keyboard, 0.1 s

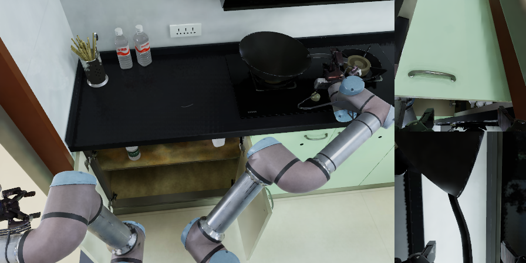R 573 923 1094, -1 -12 99, 4 -99 -12, 88. L -577 1082 476, 78 47 42, -47 0 88, 87. Camera 1083, 0 80 59, 100 0 0

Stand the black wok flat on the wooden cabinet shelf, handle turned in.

-
